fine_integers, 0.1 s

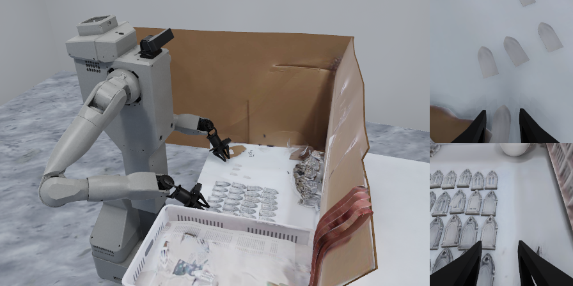R 439 -262 125, 86 12 -50, 8 -99 -9, 37. L 366 244 27, 63 -18 -76, -38 -92 -10, 32. Camera 887 -1392 1306, -28 78 -56, 94 34 0
43873,-26241,12479,-26251,-373,-14968,3652,36583,24398,2658,28389,-6187,10732,3170

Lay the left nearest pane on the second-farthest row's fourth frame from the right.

43873,-26242,12478,-26256,-373,-14984,3718,36755,24359,2526,28363,-6110,10710,3107
